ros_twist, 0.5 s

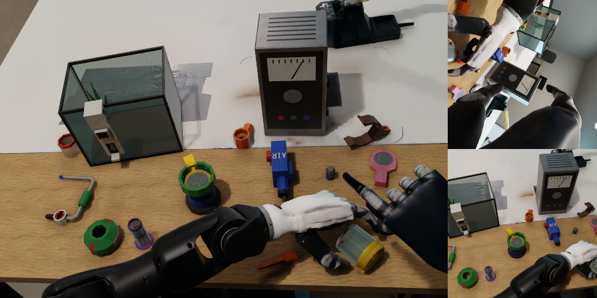R 356 -224 207, 59 73 -36, -6 48 88, 59, tips -18 65 182, -19 144 190, -26 87 129, -44 91 126, -64 96 121. L 372 -232 30, -31 -67 -68, 75 -61 26, 61, tips 9 85 159, 8 170 163, 19 114 109, 37 109 105, 54 114 103. Camera 12 -189 710, 60 23 -76, 19 -97 -14

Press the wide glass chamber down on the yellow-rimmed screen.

right_twist: {linear: {x: 0.000, y: 0.000, z: 0.000}, angular: {x: 0.00, y: 0.00, z: 0.00}}
right_gripper: {position: 0.062}
right_thumb: {thumb_x: 0.000, thumb_y: 0.000, thumb_z: 0.000}
right_index: {index_x: 0.000, index_y: 0.000, index_z: 0.000}
right_middle: {middle_x: 0.000, middle_y: 0.000, middle_z: 0.000}
right_ring: {ring_x: 0.000, ring_y: 0.000, ring_z: 0.000}
right_little: {little_x: 0.000, little_y: 0.000, little_z: 0.000}
left_twist: {linear: {x: -0.002, y: -0.006, z: -0.012}, angular: {x: -0.01, y: 0.01, z: -0.03}}
left_gripper: {position: 0.062}
left_thumb: {thumb_x: 0.000, thumb_y: 0.000, thumb_z: 0.000}
left_index: {index_x: 0.000, index_y: 0.000, index_z: 0.000}
left_middle: {middle_x: 0.000, middle_y: 0.000, middle_z: 0.000}
left_ring: {ring_x: 0.000, ring_y: 0.000, ring_z: 0.000}
left_little: {little_x: 0.000, little_y: 0.000, little_z: 0.000}
